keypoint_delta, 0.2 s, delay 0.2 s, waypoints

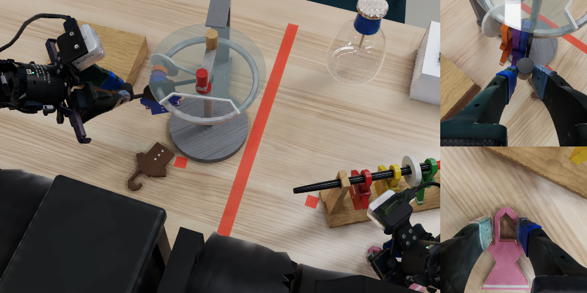R 232 787 222, -26 90 36, 81 0 59, 22. L -136 646 415, 75 58 31, 38 0 -92, 16. Camera 800, 0 89 45, 100 0 0

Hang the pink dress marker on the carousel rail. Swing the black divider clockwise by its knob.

R500500500518499513483499487 L498500509495499511509498482
